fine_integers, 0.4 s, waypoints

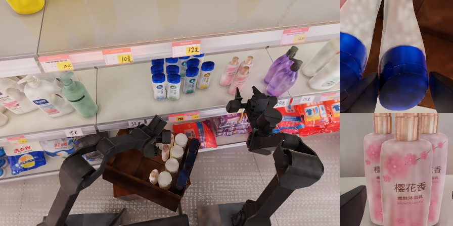R 479 -398 115, 100 5 -2, 5 -100 -1, 65. L 391 -1 -110, 43 -8 -90, 8 100 -5, 37. Camera 56 -58 781, 45 -3 -89, -6 -100 1
47945,-39817,11508,-22137,-488,-21634,6460,39136,-104,-10962,904,26930,-875,3742

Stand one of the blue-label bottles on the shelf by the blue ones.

46592,-39877,11697,-22142,-575,-21579,6481,39182,-134,-10926,923,26913,-878,1831
